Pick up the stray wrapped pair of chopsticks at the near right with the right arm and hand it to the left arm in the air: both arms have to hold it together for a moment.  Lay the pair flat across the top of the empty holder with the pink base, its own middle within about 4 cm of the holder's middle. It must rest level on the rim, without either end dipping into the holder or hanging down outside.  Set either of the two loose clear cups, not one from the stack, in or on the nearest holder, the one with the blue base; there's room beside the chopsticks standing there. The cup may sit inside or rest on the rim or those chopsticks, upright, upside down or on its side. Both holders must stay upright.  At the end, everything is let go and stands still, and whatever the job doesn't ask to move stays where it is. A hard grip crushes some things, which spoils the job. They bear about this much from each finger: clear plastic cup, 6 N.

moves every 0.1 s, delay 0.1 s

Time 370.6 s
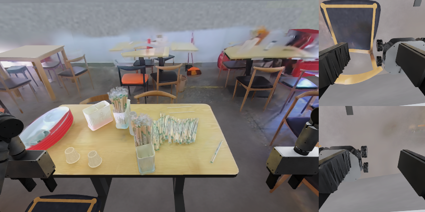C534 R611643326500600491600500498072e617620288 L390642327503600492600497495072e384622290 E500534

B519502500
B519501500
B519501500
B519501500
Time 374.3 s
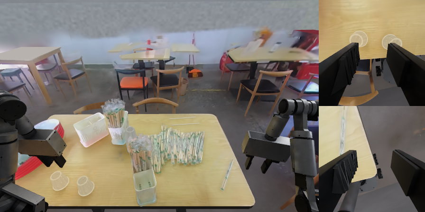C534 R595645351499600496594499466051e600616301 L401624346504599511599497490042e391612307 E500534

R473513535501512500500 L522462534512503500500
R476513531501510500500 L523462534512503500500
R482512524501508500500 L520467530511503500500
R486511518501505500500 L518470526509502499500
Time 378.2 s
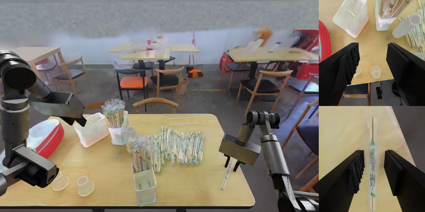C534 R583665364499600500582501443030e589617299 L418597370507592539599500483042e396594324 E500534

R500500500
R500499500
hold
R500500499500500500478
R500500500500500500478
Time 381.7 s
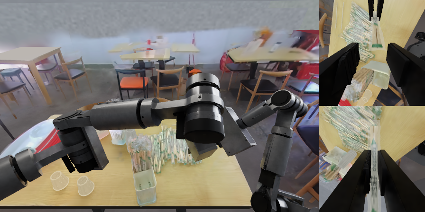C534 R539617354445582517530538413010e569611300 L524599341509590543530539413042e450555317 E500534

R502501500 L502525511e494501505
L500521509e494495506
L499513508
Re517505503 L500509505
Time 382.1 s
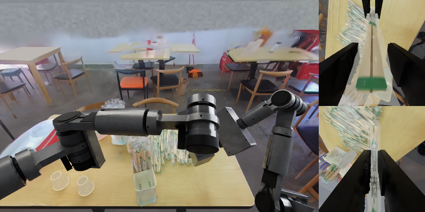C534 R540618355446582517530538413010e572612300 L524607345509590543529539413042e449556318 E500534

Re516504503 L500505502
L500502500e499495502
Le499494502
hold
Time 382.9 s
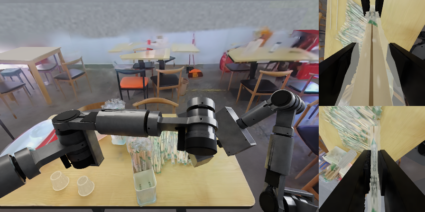C534 R539617354446582517530538413010e575612301 L524610345509590543529538412042e448556318 E500534

hold
hold
R499501500501502497500
R499502500503503493500
R498503500504504489500
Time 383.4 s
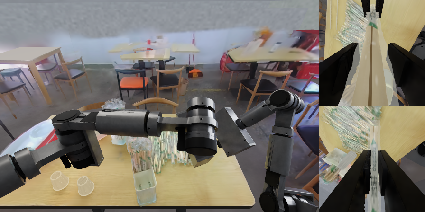C534 R540618354449584519530538412010e575613301 L524610345509590542529538412042e448556318 E500534

R498503500505506486500
R498502500505505487500e506500505
R498502500504504490500e509500507
R500502501503503492500
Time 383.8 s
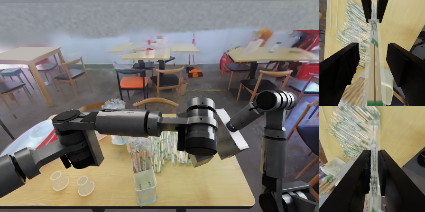C534 R539619354467590528530538413010e575613301 L524610345509590543529538412042e448556318 E500534

R499500500502502494500
R499500500501501497500
hold
hold
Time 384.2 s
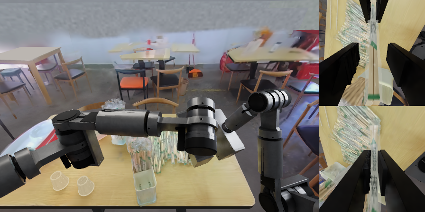C534 R538620355475591531531538413010e576612303 L524610345509590543529538412042e448556318 E500534

hold
L500500500500500500467
L500500500500500500467
L500500500500500500492
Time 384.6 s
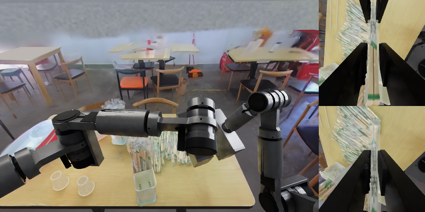C534 R538620355475591531530538413010e576612303 L524610345509590543530538413014e448556318 E500534

hold
hold
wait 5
L500501500500500500495
L500500500500500500495
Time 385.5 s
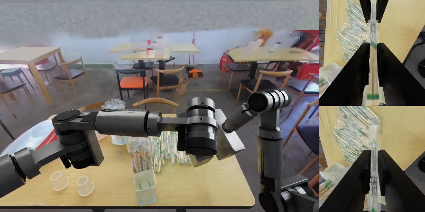C534 R538620355475591531530538413010e576612303 L524610345509590543530538413010e448556318 E500534

L500500500500500500495
L500501500500500500495
L499500500500500500495
R500500500500500500514 L500500500500500500507
R500500500500500500514
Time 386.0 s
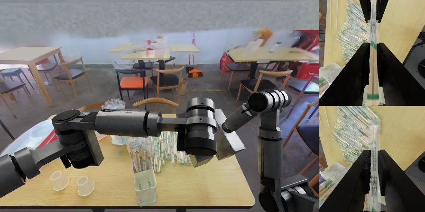C534 R538620354475591531530538413015e576612303 L524610345509590543530538413010e448556318 E500534

hold
hold
hold
hold
R507497500500500500512 L492491497500500499500
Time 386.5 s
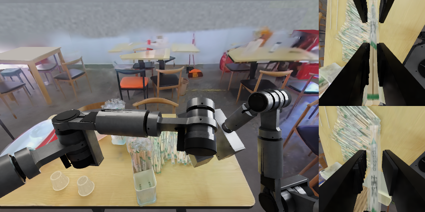C534 R538620354475591531530538413023e576612303 L524610345509590543530538413010e447556319 E500534

R514495501500500500512 L485483494500499497500
R523494502500499499512 L474474494500497493500
R530494501499498498509 L464467495500496490500e459491527
R537499500499497497500 L453467505501496486500e443498531
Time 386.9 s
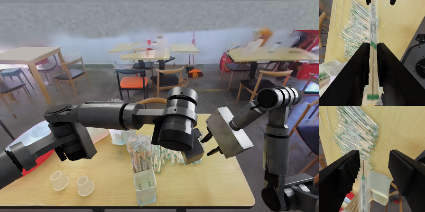C534 R548617355475592530532537413045e581611305 L514599342516589543536535414010e435555326 E500534

R541504497498495496500 L443469517502495484500
R541509495497494495500 L442479525502495484500
R540512494498494494500 L442486531502495484500
R536512493498495495500e535503498 L439492532501494486500
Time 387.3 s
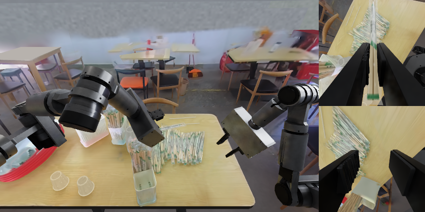C534 R563620353479594526542532415045e591612307 L493588350532582547548529417010e410559335 E500534

R532510494497495495500e532502498 L438496533500495489500e428535492
R526508496498496496500 L438500532500496491500e434535484
R520506497499497497500 L438504531499495493500
R513505497499498498500 L437506531498495495500
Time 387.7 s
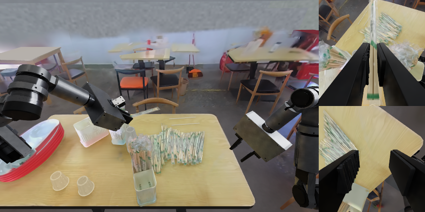C534 R575623351483596522550527418045e603613306 L467586364542575550558521421010e379572331 E500534

R509503498499499499500 L437507531498496495500
R505502499e511498500 L437508532498496495500e452518468
Re510498501 L437507532498495495500e461517468
L439507530498495495500
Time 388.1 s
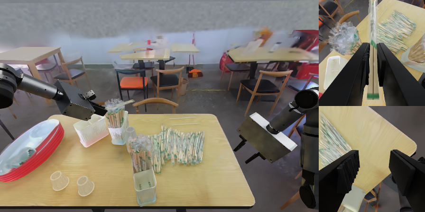C534 R579624350484597521552526418045e607613306 L440588377546573551563514423010e355578319 E500534

L438507530498496496500
L437507531498496495500
L438507530498495495500
L439510531498496495500e490506486
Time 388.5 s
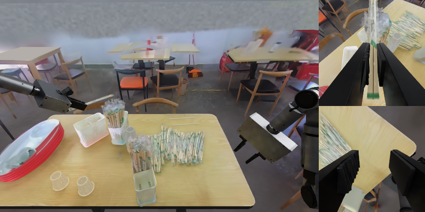C534 R579624350484597521552526418045e608612306 L414591391548570552567508427010e342581307 E500534

Re508497502 L441512532499496495500e496507492
Re509497502 L457529530499496495500
L472547529498497496500
L493551519498498497500
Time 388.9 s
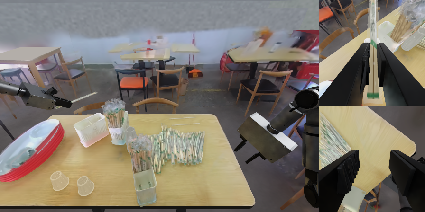C534 R579624350485597521552526418045e610612306 L391600405550567554572503430010e340584303 E500534

L510548511
L514541505
L513532502e514519498
Re509497502 L510522502e512514499
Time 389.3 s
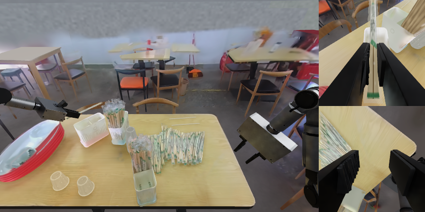C534 R579624350484597521552526418045e610612306 L394619410551567554573501431010e345591303 E500534

Re510496502 L508515502
L504508500
L501502499
hold
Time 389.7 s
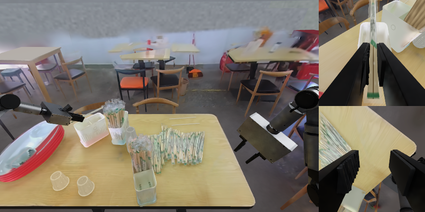C534 R579624350485597521552526418045e612611306 L397624410551567554573500431010e348595302 E500534

hold
hold
hold
hold
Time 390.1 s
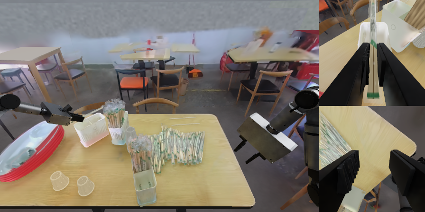C534 R579624350484597521552526418045e613611306 L397624410551567554573500431010e348595302 E500534

hold
L499505499
L499510497
L500514496
L500516497
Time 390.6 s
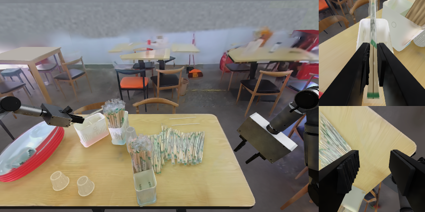C534 R579624350484597521552526418045e613611306 L396627410551567554573500431010e348596301 E500534

L500513498
L500510499
L500508500
L500505500
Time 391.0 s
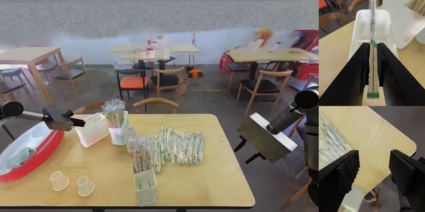C534 R579624350484597521552526418045e613611306 L396631409551567554573500431010e349598300 E500534

L500502500500500500514
L500501500500500500513
hold
hold
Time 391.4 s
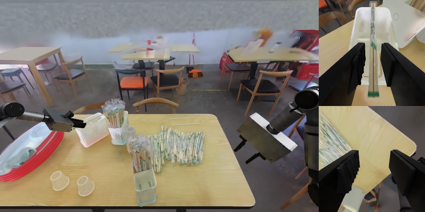C534 R579624350484597521552526418045e613611306 L396632409551567554573500431024e349598299 E500534

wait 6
L499489498
L498478497501501500500
L498469488500504503507
L499462479498507506507
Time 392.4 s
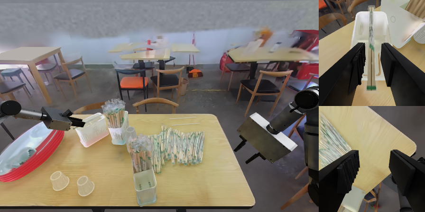C534 R579624350484597521552526418045e613611306 L396628407551568553571501430026e347597300 E500534

L509481466496514512517
L517502453495520518515
L519509449494522520522
L520511449494522520519e507494512
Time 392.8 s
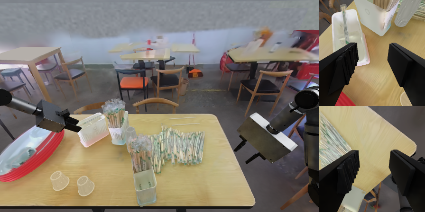C534 R579624350484597521552526418045e613611306 L402623386544584532547508412061e344589303 E500534

L520509450494522520500e512497515
L521509450494522519500
L521513449494522519500
L520518447494522519500
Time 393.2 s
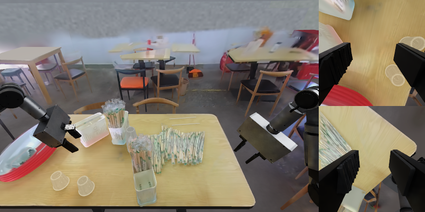C534 R579624350484597521552526418045e613611306 L408627366526596513517509402065e348587308 E500534

L518520454495518515500
L515522461496514512500
L511520469497511509500e517514502
L509517476498508506500e515515500
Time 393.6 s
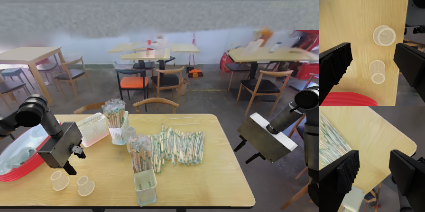C534 R579624350484597521552526418045e613611306 L415636347506600502490503401065e355589313 E500534

L506512483499505504500
L504509488499504503500
L502505495
hold
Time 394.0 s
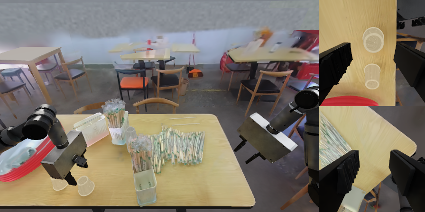C534 R579624350484597521552526418045e613611306 L418640341500600500482500402065e359592313 E500534

hold
hold
L500506500500499500492
L500512500500499501492
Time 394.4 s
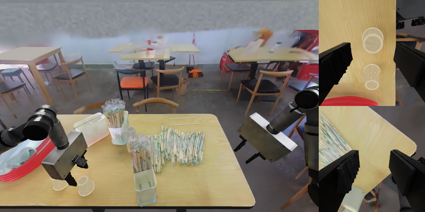C534 R579624350484597521552526418045e613611306 L418641341500600500482500402062e359593312 E500534

L500517499
L501520499
L500517499
L499514499
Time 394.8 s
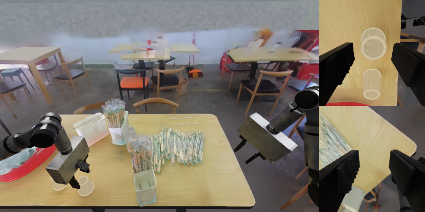C534 R579624350484597521552526418045e613611306 L418648341500600500483500402058e359595310 E500534

L499510499
L499506499e502507495
L500503500e503506497
hold
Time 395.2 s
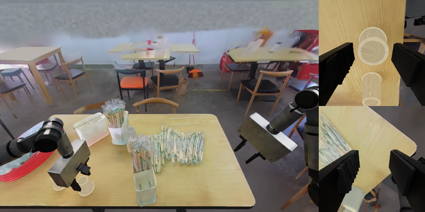C534 R579624350484597521552526418045e613611306 L418652341499600500483500402058e359597308 E500534

hold
hold
L500500500500500500486
L500500500500500500486
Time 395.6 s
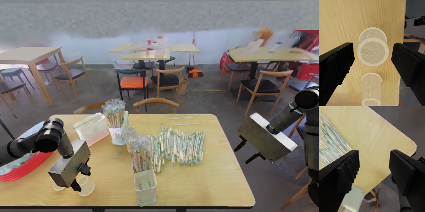C534 R579624350484597521552526418045e613611306 L418652341499600500483500402053e359598308 E500534

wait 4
L500501500
L500502500
hold
L500502500
L500502500
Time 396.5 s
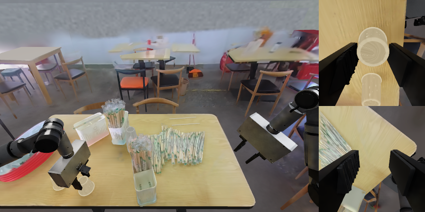C534 R579624350484597521552526418045e613611306 L418652341499600500483500402045e359598308 E500534

hold
L500502500
L500503500
hold
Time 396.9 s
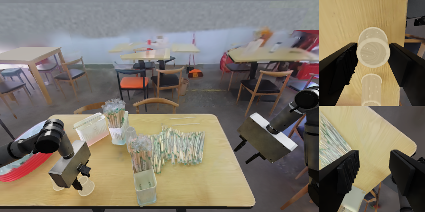C534 R579624350484597521552526418045e613611306 L418653341499600500483500402045e359598308 E500534

hold
L500502500
Le503505497
L500502500e503506497
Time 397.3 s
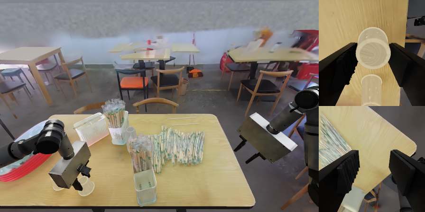C534 R579624350484597521552526418045e613611306 L418654341499600500483500402045e359598307 E500534

L501502500
hold
L500502500
L500502500
hold
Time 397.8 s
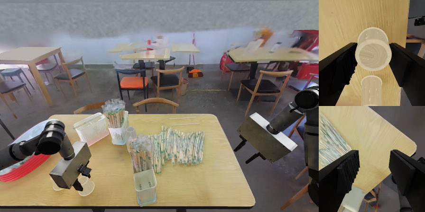C534 R579624350484597521552526418045e613611306 L418654341499600500483500402045e360600307 E500534

L500502500
L500503500
L500500500
L500500500
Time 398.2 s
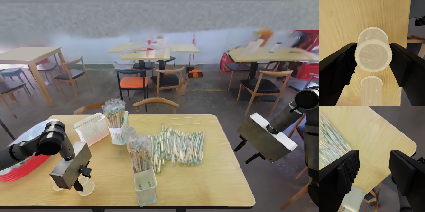C534 R579624350484597521552526418045e613611306 L418655341499600500483500401045e360600307 E500534

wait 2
L501493500500502500500
L502486499500503500500
L506474499500507500500
L509464499500510500500
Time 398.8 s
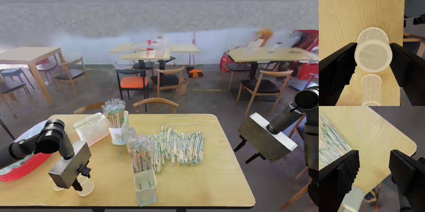C534 R579624350484597521552526418045e613611306 L419650339499600499477499403045e362598310 E500534

L519458498501516499500
L528454497501522499500
L538461495501526499500e541488527
L545468493501530499500e548490524
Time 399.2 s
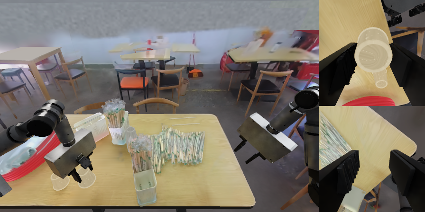C534 R579624350484597521552526418045e613611306 L427633338499600500453499412045e370592319 E500534

L549474490500531499500
L550478490500530500500
L551484487500527500500
L552488484500525500500
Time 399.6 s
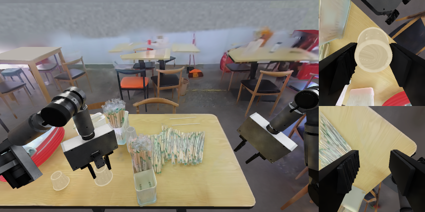C534 R579624350484597521552526418045e613611306 L448623334500600500418499443045e391587327 E500534

L553493484500521500500
L555495487501518499500e550491498
L547497497500511500500e542490497
L540499507500505500500
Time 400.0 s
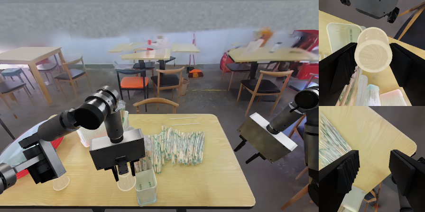C534 R579624350484597521552526418045e613611306 L471620328500600500405500470045e411582329 E500534

L530499510
L521499510
L515500507
L510500505
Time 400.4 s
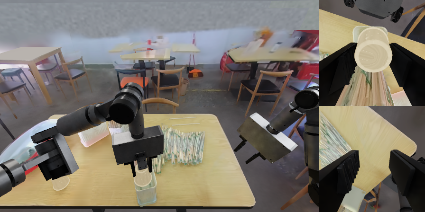C534 R579624350484597521552526418045e613611306 L483620332500600500404500473045e421577328 E500534

L505500503
Le499495502
Le499496502
hold
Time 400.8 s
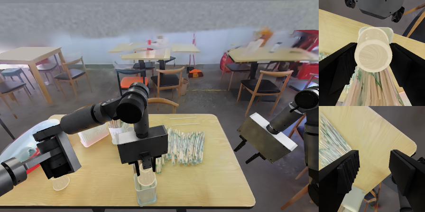C534 R579624350484597521552526418045e613611306 L486620332500600500404500474045e422575328 E500534

hold
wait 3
L498503500
L496506500500501500500
L496509501
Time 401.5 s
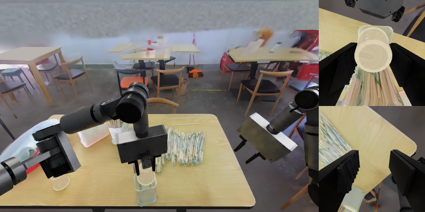C534 R579624350484597521552526418045e613611306 L485620333500600500404500474045e422575329 E500534

L496512501500502501500
L498516500
L500519500
L499520500e493506499
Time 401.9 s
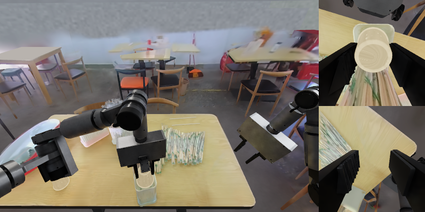C534 R579624350484597521552526418045e613611306 L484626333500600500403500476045e420578328 E500534

L499519500e493505500
L499519500
L499519499
L499519500
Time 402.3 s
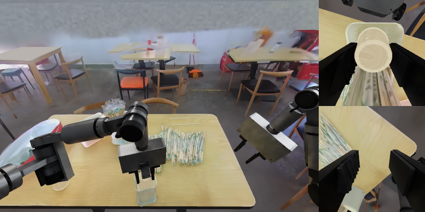C534 R579624350484597521552526418045e613611306 L484634333500600500403500476045e418581327 E500534

L500520500
L499518500
L499517500
L500514499
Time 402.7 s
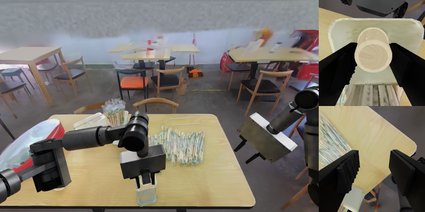C534 R579624350484597521552526418045e613611306 L484642333500600500403500476045e417585326 E500534

L499510499
L500507500
L500505500
L500503500500500500506
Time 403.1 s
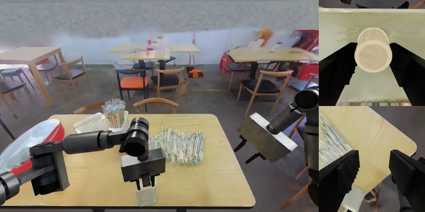C534 R579624350484597521552526418045e613611306 L484646333500600500403500476045e416587325 E500534

L500501500500500500506e497497503
Le497497503
hold
hold
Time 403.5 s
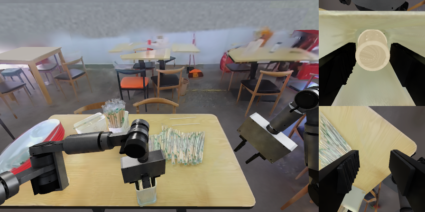C534 R579624350484597521552526418045e613611306 L484648332499600500403499476050e416586325 E500534

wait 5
L499493500
L499485500499500499500
L500475500
L500468501
